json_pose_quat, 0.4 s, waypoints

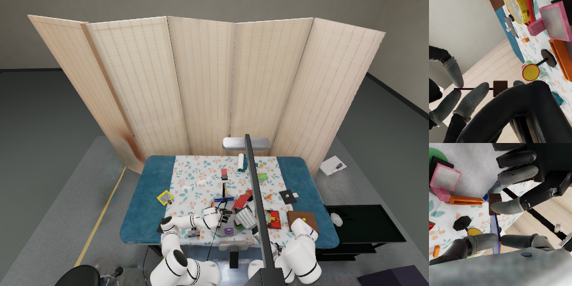R 321 -76 199, 77 17 -61, 35 69 63, 2, tips 3 98 105, -10 108 137, -15 84 77, -31 79 71, -50 84 67. L 325 -45 147, 43 -89 -13, 43 33 -84, 31, tips 26 95 122, 49 121 140, 39 79 81, 55 75 68, 71 79 61. Camera -112 74 1216, 70 -1 -72, -2 -100 -1
{"right": {"position": [0.321, -0.076, 0.199], "rotation": [0.370, 0.310, 0.843, 0.239], "gripper": 0.002, "thumb": [0.003, 0.098, 0.105], "index": [-0.010, 0.108, 0.137], "middle": [-0.015, 0.084, 0.077], "ring": [-0.031, 0.079, 0.071], "little": [-0.050, 0.084, 0.067]}, "left": {"position": [0.325, -0.045, 0.147], "rotation": [0.322, 0.041, 0.750, -0.576], "gripper": 0.031, "thumb": [0.026, 0.095, 0.122], "index": [0.049, 0.121, 0.140], "middle": [0.039, 0.079, 0.081], "ring": [0.055, 0.075, 0.068], "little": [0.071, 0.079, 0.061]}}

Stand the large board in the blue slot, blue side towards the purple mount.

{"right": {"position": [0.323, -0.075, 0.198], "rotation": [0.346, 0.325, 0.844, 0.249], "gripper": 0.000}, "left": {"position": [0.313, 0.001, 0.155], "rotation": [0.319, 0.052, 0.746, -0.582], "gripper": 0.038, "thumb": [0.025, 0.095, 0.121], "index": [0.049, 0.120, 0.140]}}
